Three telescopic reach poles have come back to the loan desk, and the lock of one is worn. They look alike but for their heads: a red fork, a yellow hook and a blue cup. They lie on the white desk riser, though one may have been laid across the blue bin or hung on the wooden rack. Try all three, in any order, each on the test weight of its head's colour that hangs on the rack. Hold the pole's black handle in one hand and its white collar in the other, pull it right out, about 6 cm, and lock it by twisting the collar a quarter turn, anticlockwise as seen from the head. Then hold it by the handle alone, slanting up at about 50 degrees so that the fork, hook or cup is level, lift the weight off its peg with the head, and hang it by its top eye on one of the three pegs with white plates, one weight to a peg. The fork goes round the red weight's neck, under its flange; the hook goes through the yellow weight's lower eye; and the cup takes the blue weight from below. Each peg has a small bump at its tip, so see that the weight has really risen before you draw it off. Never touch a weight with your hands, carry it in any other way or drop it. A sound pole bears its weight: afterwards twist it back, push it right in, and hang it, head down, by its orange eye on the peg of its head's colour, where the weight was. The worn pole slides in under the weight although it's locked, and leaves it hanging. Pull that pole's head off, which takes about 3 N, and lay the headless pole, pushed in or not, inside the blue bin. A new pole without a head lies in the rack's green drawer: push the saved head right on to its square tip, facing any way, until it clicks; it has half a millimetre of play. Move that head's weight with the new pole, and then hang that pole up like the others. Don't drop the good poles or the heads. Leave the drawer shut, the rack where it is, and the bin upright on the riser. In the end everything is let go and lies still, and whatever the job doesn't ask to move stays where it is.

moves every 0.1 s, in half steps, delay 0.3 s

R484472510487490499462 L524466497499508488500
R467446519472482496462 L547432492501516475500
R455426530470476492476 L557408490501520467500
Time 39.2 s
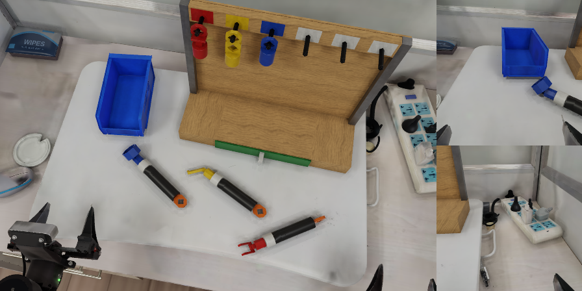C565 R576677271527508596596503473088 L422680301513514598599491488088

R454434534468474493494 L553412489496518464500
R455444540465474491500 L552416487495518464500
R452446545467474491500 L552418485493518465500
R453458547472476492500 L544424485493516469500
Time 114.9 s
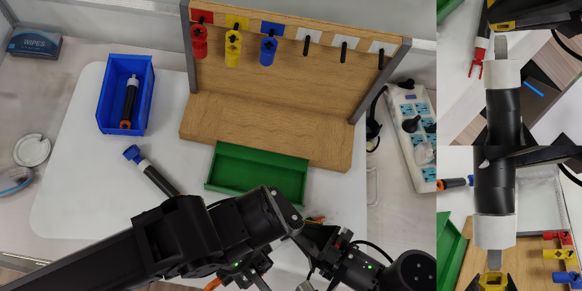C565 R521658287419516557498403525019 L506656274535594502559480422024

hold
hold
hold
R498498502
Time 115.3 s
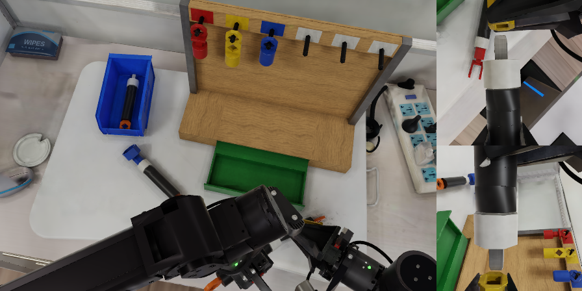C565 R521658288420516558498403525019 L506656274535594502559480422024

R495496507502498498490
R495496503
R498498498
hold
hold
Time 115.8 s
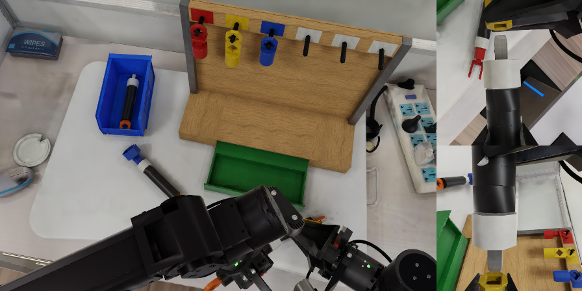C565 R520658288420516558498403525019 L506656274535594502559480422024

hold
hold
hold
hold
hold
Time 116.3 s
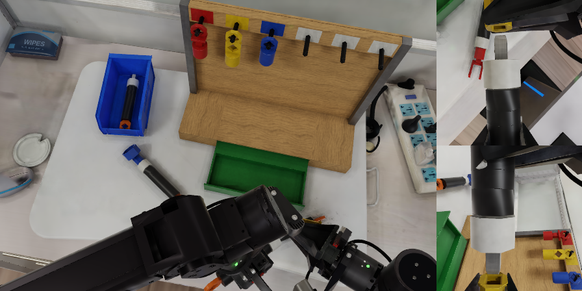C565 R520658288420517557498403525019 L506656274535594502559480422024

R497496497502496502490
R494494493504494501490
R492494491504494499490
R494496493505498497490
R496500493500504498490
R497504497496508501490
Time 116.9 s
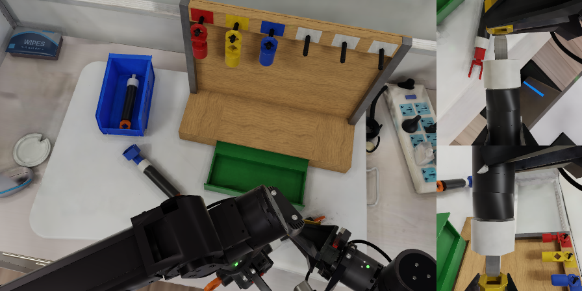C565 R520657287419516556497403523019 L506656274535594502559480422024

R495508497493502506490
R493510497492494510490
R493502495497488505490
R490496492502486500490
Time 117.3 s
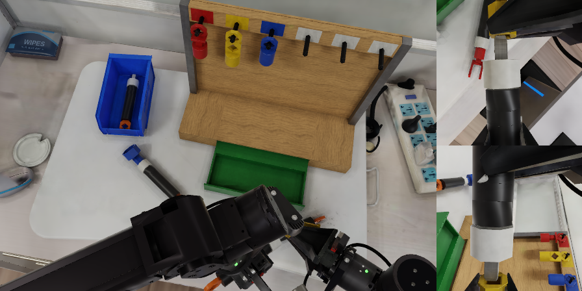C565 R519657286420516558497403523019 L506655274535594502559480422024

R490498490503494497490
R492500490503502495490
R493500495
R496498501498502502490
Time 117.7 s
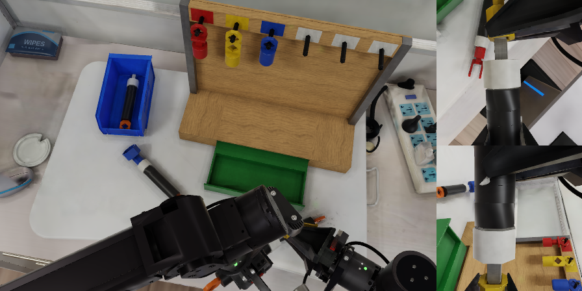C565 R518658286418516555497403524019 L505656274534594502559480422024

hold
hold
hold
hold
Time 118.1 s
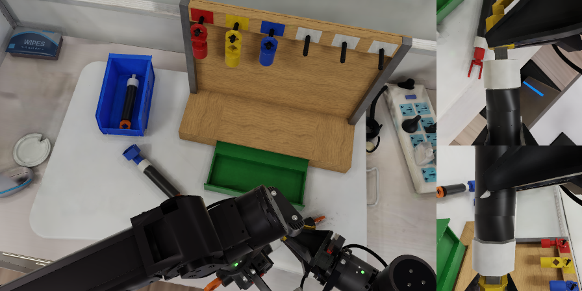C565 R517657285419516556496403523019 L506655274535594502559480422024

R493498495498496500490
R488498492498492500490
R488500490500496498490
R485500487503500493490
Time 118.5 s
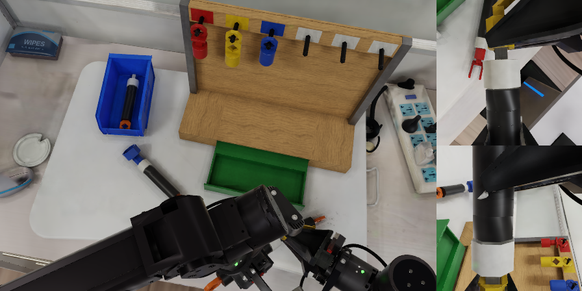C565 R517657285418516556497403523019 L506655274535594503559480422024

R485498485502504498490
R482496483498506502490 L504500499
R483498485494498509490 L504500501
R481502486491486514490 L504500501
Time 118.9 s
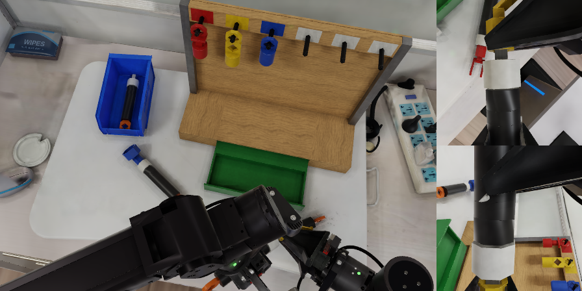C565 R516657285420517557496403523019 L505655274534594502559481422024

R480498484496476509490 L504500499
R479494480500472502490 L506500499
R481490477505482495490 L506498501
R483488477509492492490 L508498498
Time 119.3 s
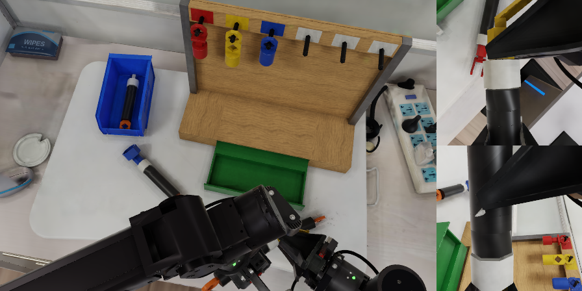C565 R515657285421515559500403525019 L505656274533594503560481422024

R483492479503500497490 L506498501
R482494481498500502490 L506498501
R482498481495490507490 L506500501
R480500482494480511490 L507500503
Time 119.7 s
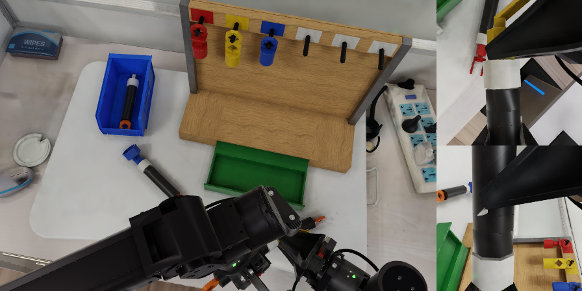C565 R515657284421517559497403524019 L504656274533594503560481422024

R480498482497478507490 L507500503
R481494479500480502490 L506500501
R493496485502484498490 L506498499
R503498493502486498490 L506498499
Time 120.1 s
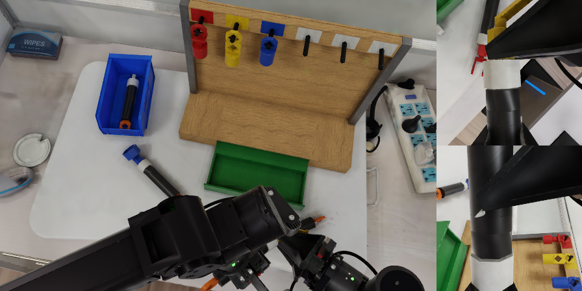C565 R514657285422516561499403525019 L504655274533594503560481422024

R498500492500486500490
R501502496500490500490 L497502495
R506502499502492500490 L494500493
R509504504502496498490 L495500495
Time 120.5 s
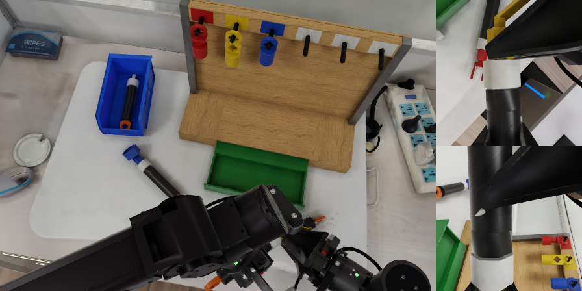C565 R516657285421517559498403524019 L506655275535594504560481422024

R509504506 L491502496
R514506507 L491502494
R516506509 L491502496
R517504511498502498490 L491502496
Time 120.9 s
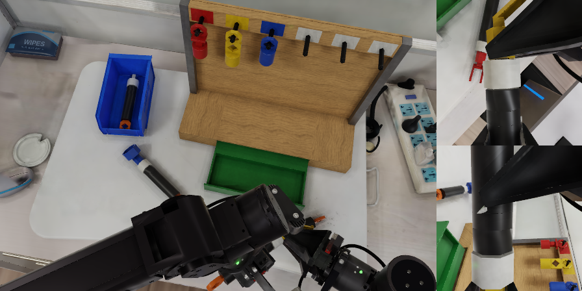C565 R517657285418516555497403523019 L506655275536593504559480422024

R512504510500504500490 L493502497
R508502507 L494502499
R505500503 L496502499
R505500503 L496502499
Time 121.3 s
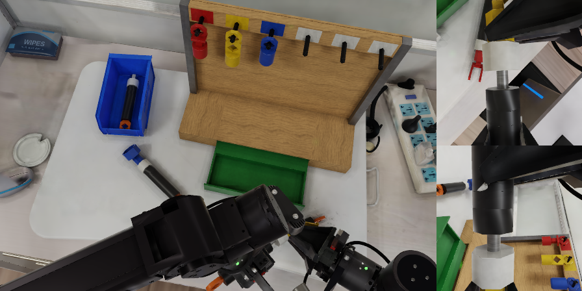C565 R519657287418516556497403524019 L506655275536593503559480422024

R505500503
R505500503
R503500503
hold
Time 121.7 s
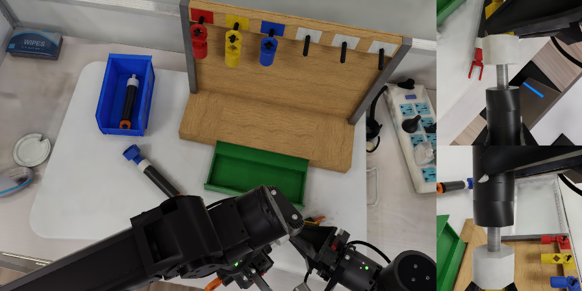C565 R519657287419516556497403523019 L506655274535594503559480422024

hold
R500500500500500500521
R500500500500500500521
R500500500500500500516
L501498506
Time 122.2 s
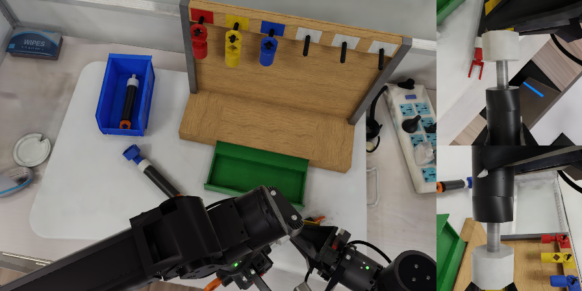C565 R519657287419516556497403523019 L506655274535594503559480422024

L503498505
L503498503
L503498503
R481498486500504498500 L503498503
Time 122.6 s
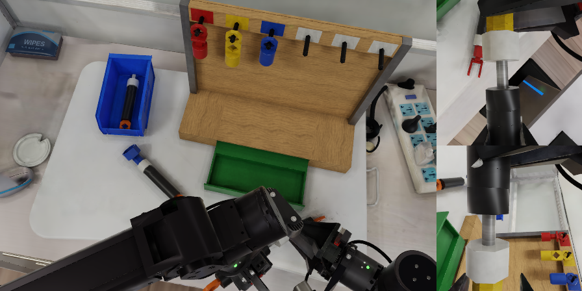C565 R520657288420516557497403523038 L505656274534594502559480422024

R464494473500508498500 L503498503
R475498481498508498500
R495506497496506499500
R503508503498504498462
R502506502498502498462
R502502502500502500475
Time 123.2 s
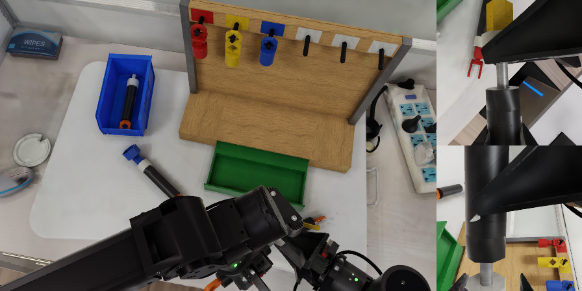C565 R515656284421516559497403522038 L505655274535594502559480422024

R502502502500502500475
R500500502500502500475
R520500516502500500490
R534500527
R530498526
R525498519
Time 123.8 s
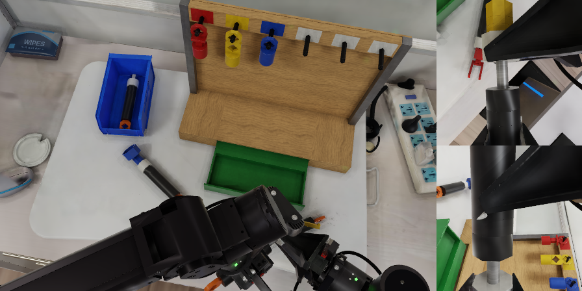C565 R515657284422517560497403524026 L506655274535594503559480422024

R525498519
R522498518
R517496515
R515496513
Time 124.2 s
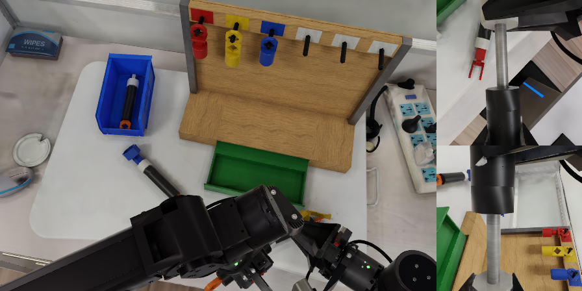C565 R521658289421517559497403524026 L506655274535594503559480422024

R515496511
R509496506
R507498505 L496500499
R505502503503502503490 L495500497486500493490
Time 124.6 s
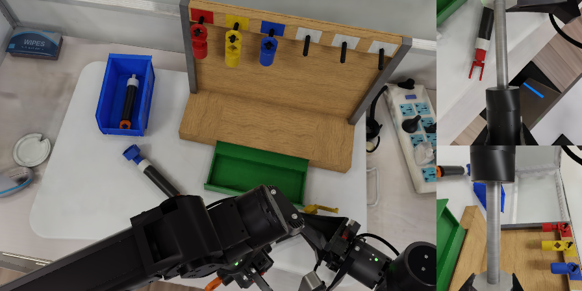C565 R524658291421517559497403523026 L506655275535594503560480422024

R505506503505504505490 L495500497474498485490
R505502503509504506490 L497498497467496478490
R505496505512504508490 L497496497466496476490
R505494505512504508490 L498494498466494474490
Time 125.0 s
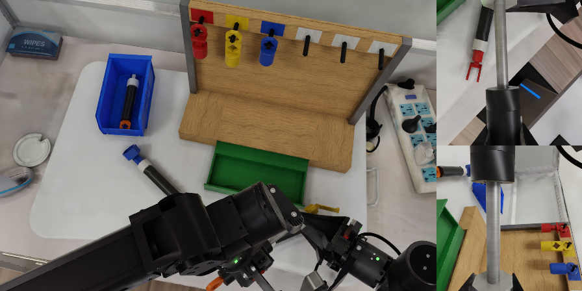C565 R525658291420515559498403523026 L506656275538592499559475424024

R505494505512506508490 L499494496466494474490
R505494505512506508490 L499494496466494476490
R506494507512506508490 L500492498466494476490
R508494509512506508490 L500492500466494474490
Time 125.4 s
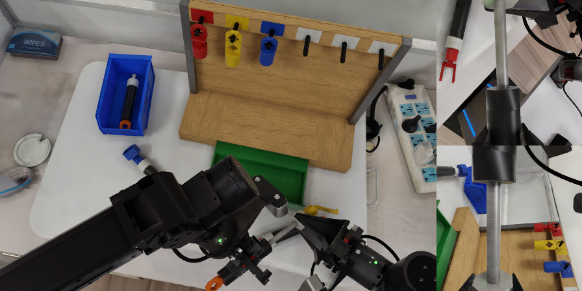C565 R524659291420509560502402517026 L506656274550585483556453432024

R508494507512508508490 L500490498464494475490
R508492507512508508490 L502490498464494475490
R508492507512508508490 L502488498464494473490
R508492507512508508490 L502488500464494473490
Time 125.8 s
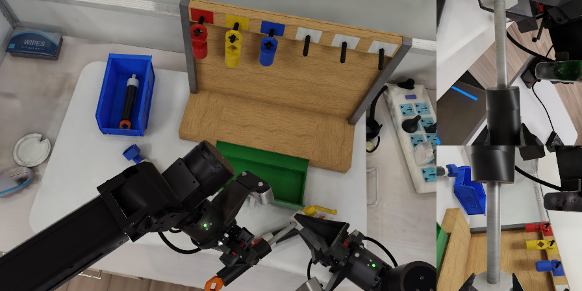C565 R524659291420501560507401510026 L506656274565569467548430448024

R508490509514508507490 L502488502464494473490
R510490508514508507490 L502488502464494473490
R510490508514508509490 L502486502464494473490
R509486506514510509490 L502484502464494475490
